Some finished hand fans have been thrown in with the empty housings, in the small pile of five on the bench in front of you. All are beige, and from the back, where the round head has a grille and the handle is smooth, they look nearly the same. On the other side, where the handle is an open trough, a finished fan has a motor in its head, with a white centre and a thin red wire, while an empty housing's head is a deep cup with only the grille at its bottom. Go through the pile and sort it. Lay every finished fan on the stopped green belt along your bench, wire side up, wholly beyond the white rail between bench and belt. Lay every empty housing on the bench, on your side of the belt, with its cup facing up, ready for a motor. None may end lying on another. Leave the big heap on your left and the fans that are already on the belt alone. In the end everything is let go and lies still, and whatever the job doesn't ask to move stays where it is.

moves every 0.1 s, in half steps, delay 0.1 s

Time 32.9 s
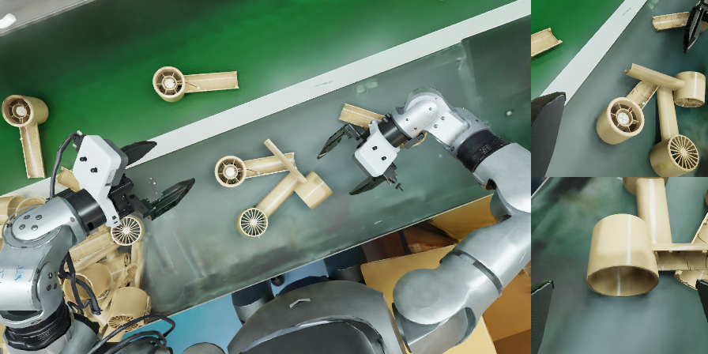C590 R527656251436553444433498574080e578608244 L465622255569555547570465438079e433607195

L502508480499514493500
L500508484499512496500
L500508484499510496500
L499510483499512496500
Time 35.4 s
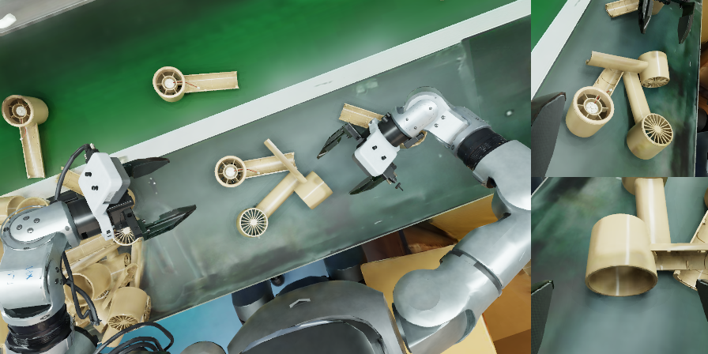C590 R527656251436553444433498574080e577607244 L467622248581548533554460426079e432608191

L496504501
L496506501
L496506501
L496506501
L496506501
L496506501
L496506501
R496508495 L496506501
R492518491 L496504501
R485540481501500502500 L497502500
R482556471
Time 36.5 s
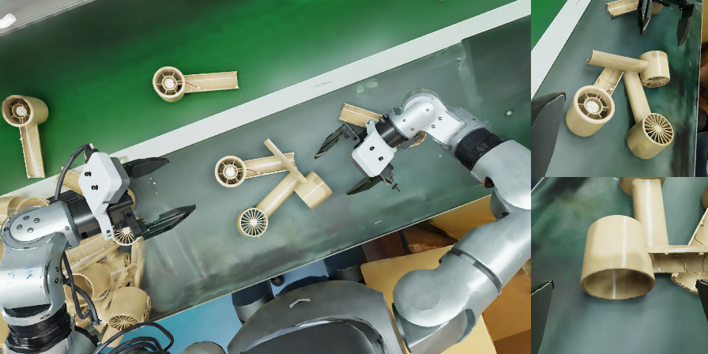C590 R525657251435552445434497575080e576608245 L467623248581548533554460426079e432608191

R480558472
R481554477
R486542483
R493532485
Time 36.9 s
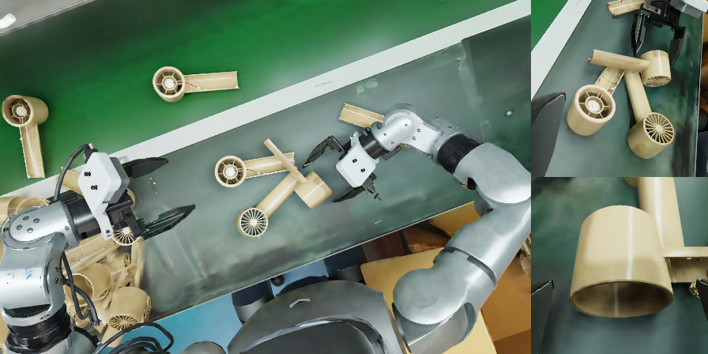C590 R521666246435552445434496575080e574614245 L467623248581549533555460426079e432608191

R500520490499500498495
R504512492499500498495
R503506495499500498460
R503504495499498498461
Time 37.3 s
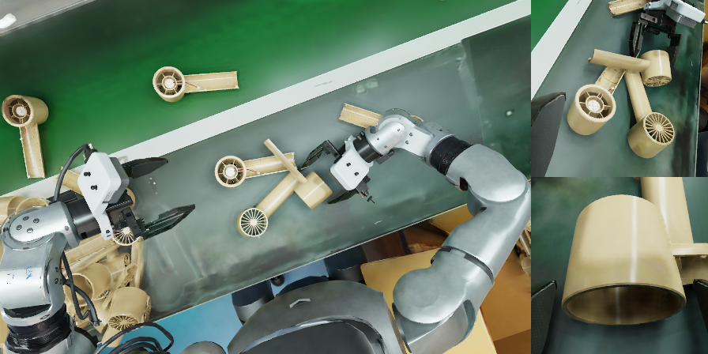C590 R520669246434552445434496575070e573616245 L466623248581549534555460426079e432608191

R505504493499498498474
R503504495499498498480
R503492495499500498480
R505480496499500498480
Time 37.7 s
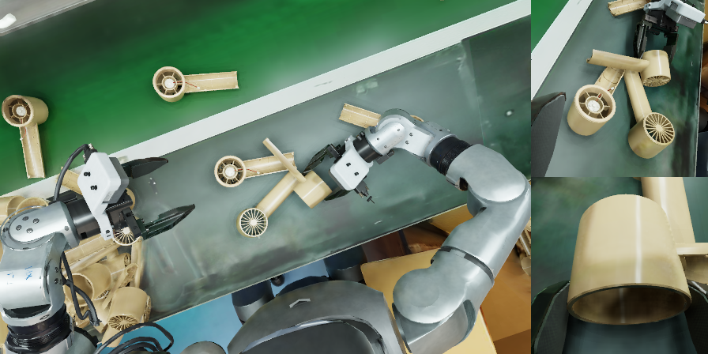C590 R520669246434552445434497575058e574615245 L466623248581549534555460426079e432607191

R503456495
R499438496
R498446494
R495460494
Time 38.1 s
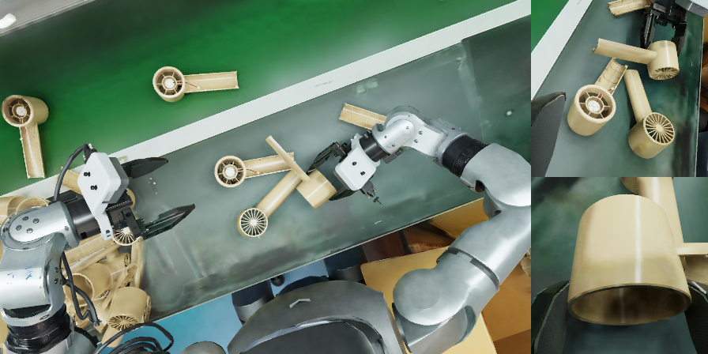C590 R521662246435553446435497576058e576610245 L466623248581549534555460426079e432607191

R496478495
R499488498
R499494498
R497496500
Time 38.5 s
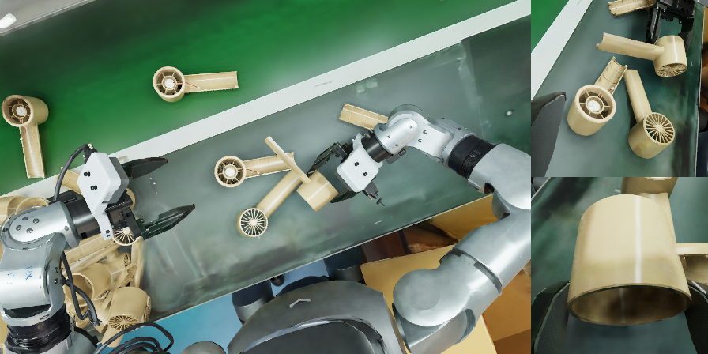C590 R520658245435552445434498575058e577608244 L466623248581549534555460426079e432607191

R498496501
hold
R497496500
hold
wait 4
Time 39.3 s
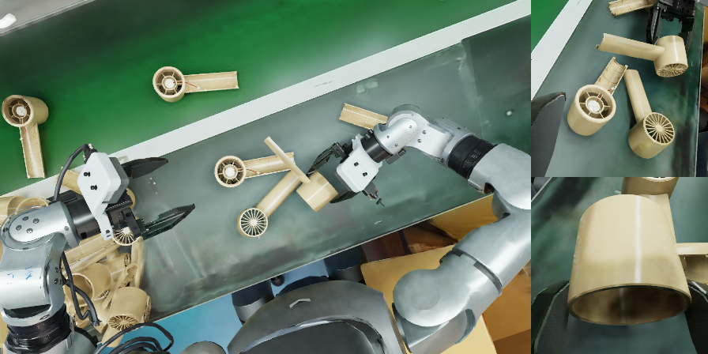C590 R520658245435552445434498575058e577607244 L466623248581549534555460426079e432607191

hold
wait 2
R507498502503500497490
R514494504505500493490
R529488507509502482490
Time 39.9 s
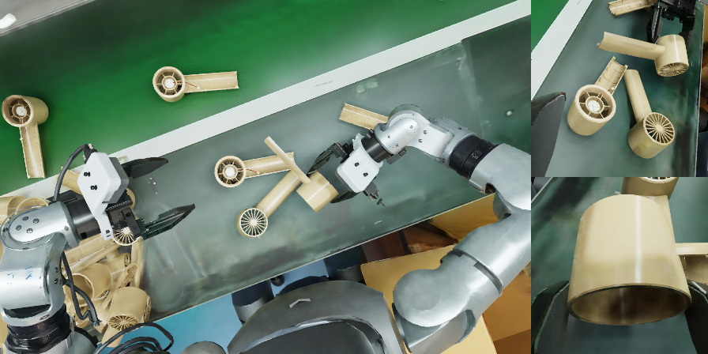C590 R521657245435553445434497575058e578606244 L466623248581549534555460426079e432607191

R542486510511504476490
R554480513515504467490
R560478513515504465490
R565476514517506460490
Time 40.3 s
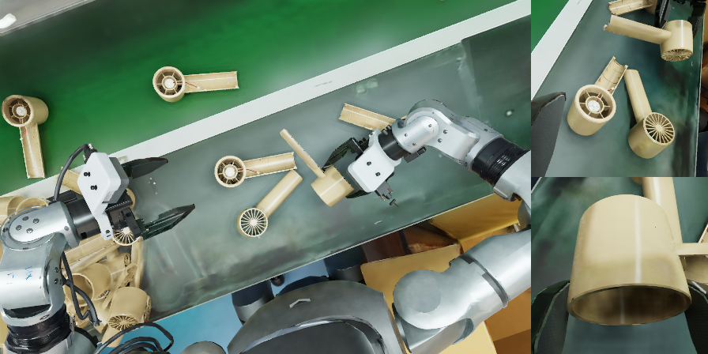C590 R528654248442566452437500577058e580598241 L466623248581549534555460426079e432607191

R568476514517506460490
R568478514517506460490
R568480517517506460490
R569484518516508459490
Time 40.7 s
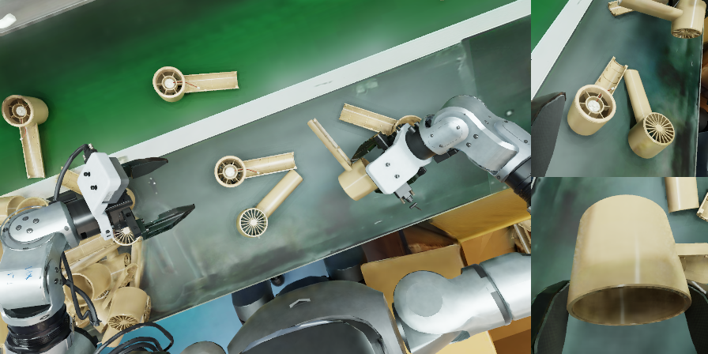C590 R540648251457582463440505580058e583589234 L466623248581549534555460426079e432607191

R570488520517508458490
R572492521518508459490
R573496520520508458490
R575500522520508458490
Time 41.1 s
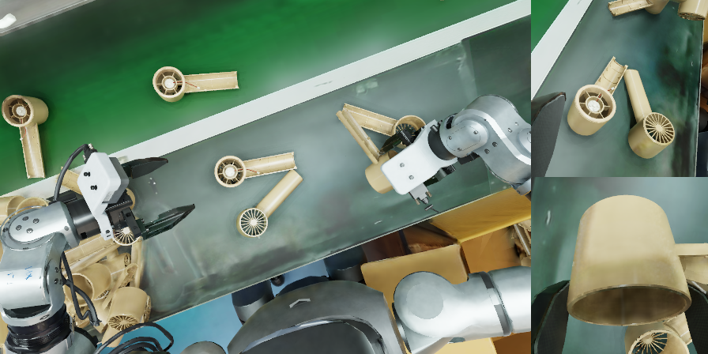C590 R551646254476593473446510583058e584584229 L466623248581549534555460426079e432607191

R575504522520508458490
R574510525520508458490
R577514525520508458490
R577518525520510458490
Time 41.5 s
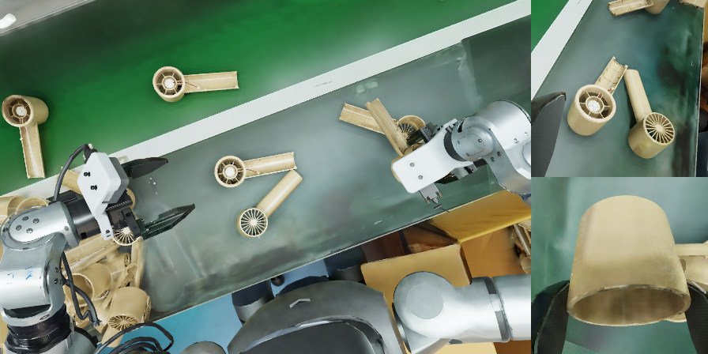C590 R562646258497599485451512586058e584582226 L466623248581549534555460426079e432607191

R580520525520510458490
R580524522519510456490
R582528521520510455490
R580528522520508455490
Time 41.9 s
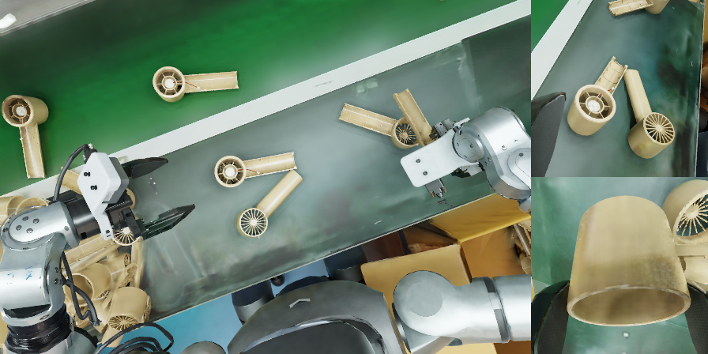C590 R574649261520598495458513590058e584583226 L466623248581549534555460426079e432607191

R581526524521508457490
R575532522520508461490
R570536520518508462490
R549544512513506474490
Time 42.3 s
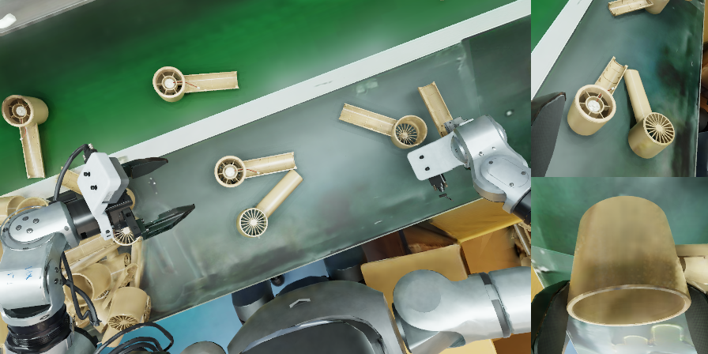C590 R585655265540591504464512593058e584586230 L466623248581549534555460426079e432607191

R533544509507504484490
R524536504505502491490
R518528500502502493490
R518514500502502493490
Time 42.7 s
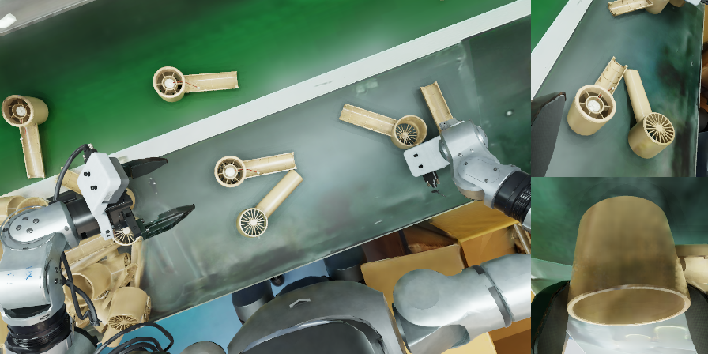C590 R588662266546588507466510594058e584591234 L466623248581549534555460426079e432607191

R513508500
R514502499501500494523
R513502497501500494523
R513502497499500496518
